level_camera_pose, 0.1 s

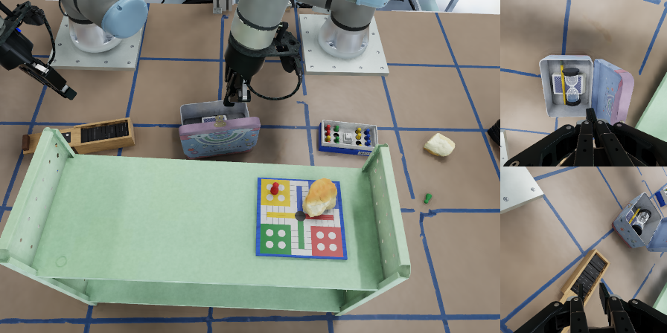R -382 659 552, 48 88 -4, 72 -42 -55, 26. L -16 616 505, -23 97 -4, 20 0 -98, 2. Camera 807, 4 87 49, 100 -5 0
R404665388548588496572458445026 L496654376477597496520500402002

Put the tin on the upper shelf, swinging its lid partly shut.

R415663385532594491552474418026 L501651364479598495520500402000
